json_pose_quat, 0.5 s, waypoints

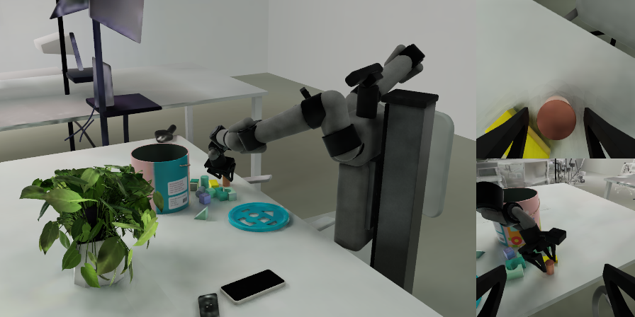R 402 -224 254, 78 61 -15, 62 -79 -1, 88. L 562 -69 35, 5 -50 -87, -100 -9 -1, 48. Camera -660 1527 845, 55 -76 -34, -81 -59 0
{"right": {"position": [0.402, -0.224, 0.254], "rotation": [0.216, -0.717, -0.246, -0.616], "gripper": 0.088}, "left": {"position": [0.562, -0.069, 0.035], "rotation": [0.173, 0.712, -0.653, 0.193], "gripper": 0.048}}

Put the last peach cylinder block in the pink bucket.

{"right": {"rotation": [0.217, -0.717, -0.246, -0.615], "gripper": 0.089}, "left": {"position": [0.563, -0.073, 0.027], "rotation": [0.178, 0.706, -0.657, 0.195], "gripper": 0.021}}
